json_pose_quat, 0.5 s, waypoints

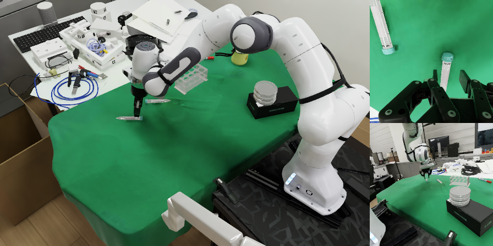R 680 266 53, 11 14 -98, -78 63 1, 42. Camera -213 736 1053, 52 -43 -74, -63 -78 1
{"arm": {"position": [0.680, 0.266, 0.053], "rotation": [0.080, -0.427, 0.900, 0.042], "gripper": 0.042}}

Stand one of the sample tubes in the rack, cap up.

{"arm": {"position": [0.682, 0.270, 0.034], "rotation": [0.079, -0.424, 0.902, 0.039]}}
